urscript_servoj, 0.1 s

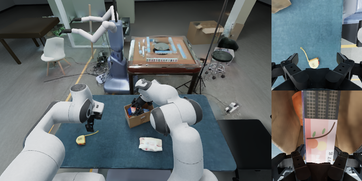R joints 18 29 -5 -105 50 115 6, 558 30 151, -26 62 -74, -92 -38 0, 57. L joints 1 -41 -1 -153 1 112 46, 330 255 324, 0 3 -100, -100 2 0, 85. Camera -108 -36 1072, 70 3 -71, 2 -100 -3
servoj([0.3091, 0.5146, -0.0788, -1.8291, 0.8681, 2.0128, 0.1092]) # right
rq_move(85) # right
servoj([0.0151, -0.7216, -0.0128, -2.6676, 0.0191, 1.9494, 0.8049]) # left
rq_move(0) # left

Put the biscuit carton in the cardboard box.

rq_move(188) # right
